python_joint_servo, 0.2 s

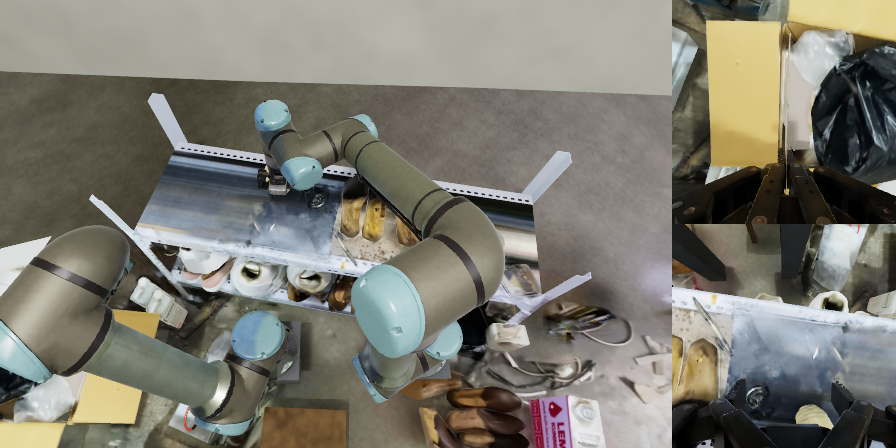R joints 120 -84 101 -108 -90 33, 388 161 739, 0 0 -100, 5 100 0, 88. L joints 158 -57 116 -164 -85 70, 77 819 490, 1 27 -96, 0 96 27, 3. Camera -174 44 1605, 48 -2 -88, -1 -100 2
right.servo_j([2.086, -1.461, 1.767, -1.884, -1.579, 0.579])
right.gripper.move(0.088)
left.servo_j([2.755, -0.994, 2.023, -2.858, -1.484, 1.215])
left.gripper.move(0.003)

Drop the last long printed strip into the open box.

left.servo_j([2.823, -0.829, 1.928, -3.031, -1.465, 1.292])
left.gripper.move(0.000)
